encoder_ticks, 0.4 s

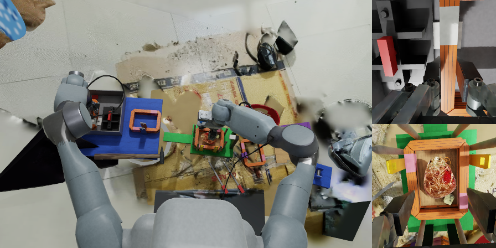R joints 10 69 -84 66 37 -37 -40, 504 -83 150, 0 9 -100, 100 -5 0, 64. L joints -30 -62 148 -45 36 -42 -22, 546 480 207, -1 0 -100, -3 100 0, 16. Camera 71 31 1518, 33 1 -95, 6 -100 1
2164,2835,1097,2795,2467,1630,1598,64,1708,1340,3727,1541,2461,1570,1802,16

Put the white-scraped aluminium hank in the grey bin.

2164,2835,1097,2795,2467,1630,1598,63,1789,1327,3712,1623,2452,1564,1784,0
